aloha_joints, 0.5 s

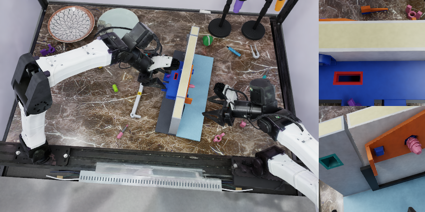R joints 29 49 25 -16 -41 -18, 177 -192 153, 23 85 -48, 92 -35 -19, 61. L joints -48 116 99 -41 32 40, 268 -32 164, -10 -70 -71, -99 15 0, 59. Camera -156 -26 926, 39 1 -92, 6 -100 2
[-0.841, 2.030, 1.726, -0.708, 0.562, 0.705, 0.63, 0.500, 0.862, 0.440, -0.275, -0.723, -0.311, 0.66]

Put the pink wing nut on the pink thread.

[-0.841, 2.030, 1.726, -0.708, 0.562, 0.705, 0.51, 0.620, 0.920, 0.672, -0.831, -0.438, -0.171, 0.67]
